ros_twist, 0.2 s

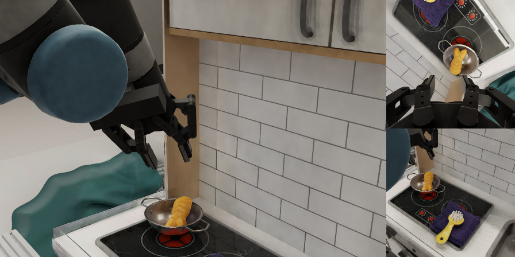R 358 131 145, 45 8 -89, -67 69 -28, 42. Camera -17 -364 392, 62 72 -32, 76 -65 0

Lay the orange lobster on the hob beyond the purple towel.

twist: {linear: {x: 0.032, y: 0.021, z: -0.119}, angular: {x: 0.11, y: -0.06, z: -0.21}}
gripper: {position: 0.040}
